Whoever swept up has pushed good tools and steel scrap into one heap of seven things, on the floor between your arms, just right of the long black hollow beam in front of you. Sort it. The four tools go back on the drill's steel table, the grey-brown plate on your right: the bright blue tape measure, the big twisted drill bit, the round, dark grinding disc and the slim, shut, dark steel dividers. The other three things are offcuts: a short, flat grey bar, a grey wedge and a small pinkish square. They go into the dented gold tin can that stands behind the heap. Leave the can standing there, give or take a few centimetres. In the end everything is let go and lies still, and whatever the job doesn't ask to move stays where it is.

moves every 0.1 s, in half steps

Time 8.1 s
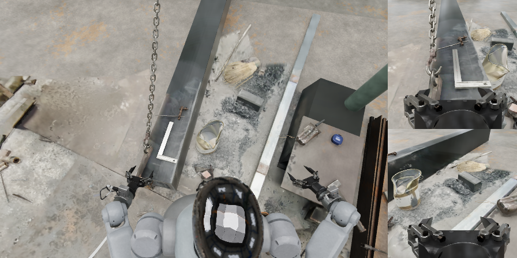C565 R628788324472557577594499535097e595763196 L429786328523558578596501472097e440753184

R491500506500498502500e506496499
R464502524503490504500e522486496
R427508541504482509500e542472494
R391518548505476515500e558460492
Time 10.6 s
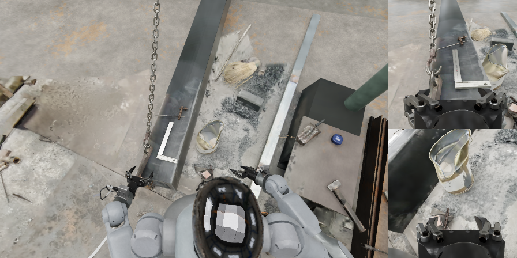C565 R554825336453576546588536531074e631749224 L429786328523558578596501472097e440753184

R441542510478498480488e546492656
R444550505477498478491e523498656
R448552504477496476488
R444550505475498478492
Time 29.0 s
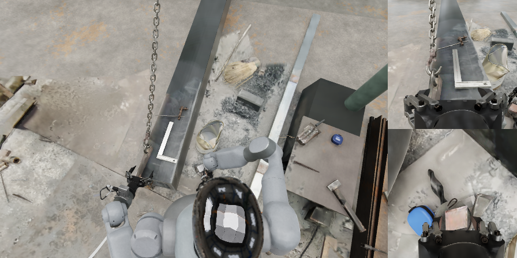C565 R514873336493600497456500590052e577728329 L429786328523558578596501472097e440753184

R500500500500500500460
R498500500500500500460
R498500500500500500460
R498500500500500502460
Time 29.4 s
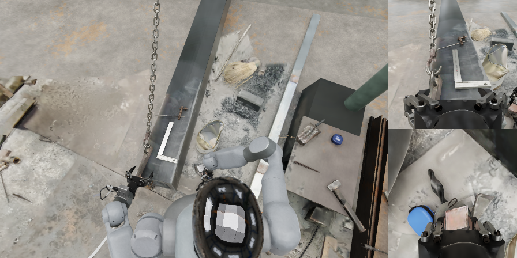C565 R514873336493600497456500590045e577728329 L429786328523558578596501472097e440753184

hold
hold
hold
hold
R498464498500502500490
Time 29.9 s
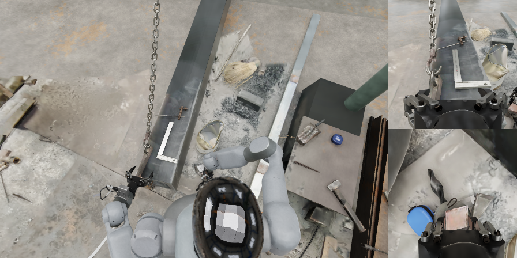C565 R514872336493600497456500590045e578726329 L429786328523558578596501472097e440753184

R500428500
R499406516501516504490
R505404524499530504490
R511410545499536506490
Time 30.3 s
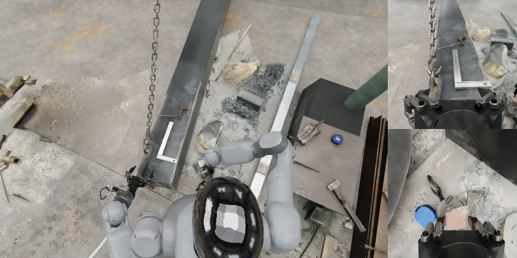C565 R514854339491600497469500595045e586717330 L429786328523558578596501472097e440753184

R509416565501536506490
R513420577501538506490e531438500
R512420579501538506490e521430502
R519426582503534504490
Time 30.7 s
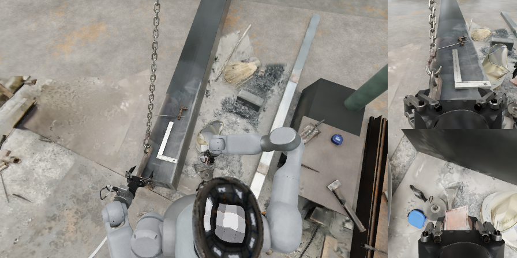C565 R516838353486599500496500600045e593706330 L429786328523558578596501472097e440753184

R520434578501536506490
R518442578501536506490
R519450576501532504490e498450500
R520462569501528504490
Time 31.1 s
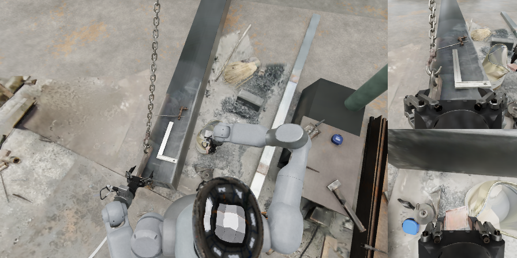C565 R518827366482598503520501598045e595697329 L429786328523558578596501472097e440753184

R515466566501524504490
R515470564499524504490e486468503
R514470571499522504490e477464507
R515484546502512500490
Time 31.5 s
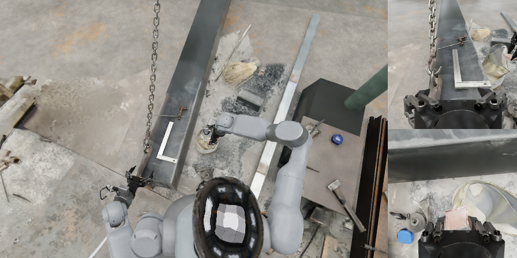C565 R520822378479598505535503594045e593692330 L429786328523558578596501472097e440753184

R514490538500510500490
R509490537498512502490e473478506
R511490547500514502490e467472507
R513494532502508498490
